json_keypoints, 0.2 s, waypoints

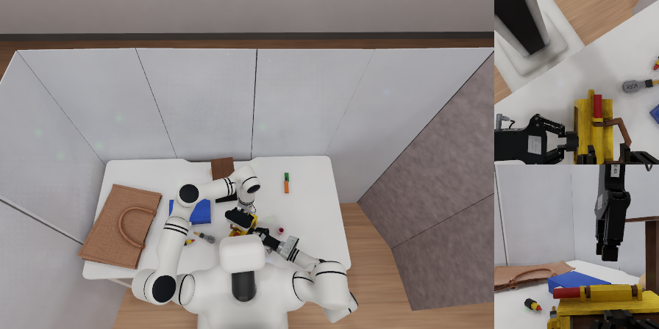R 268 -43 114, 55 82 -15, 82 -56 -3, 16. L 293 -2 191, -9 5 -99, 52 85 0, 37. Camera -106 12 1395, 49 -3 -87, -3 -100 2
{"right": {"points": [201.8, -141.0, 132.0, 253.5, -32.6, 114.4, 283.1, -52.8, 113.2]}, "left": {"points": [303.4, -8.9, 310.9, 307.6, 21.8, 191.5, 278.1, -26.6, 191.5]}}

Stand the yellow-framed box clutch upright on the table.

{"right": {"points": [200.4, -137.2, 130.8, 256.6, -31.2, 120.0, 273.4, -42.0, 120.1]}, "left": {"points": [303.3, -9.1, 310.9, 307.5, 21.6, 191.6, 278.2, -26.3, 191.4]}}
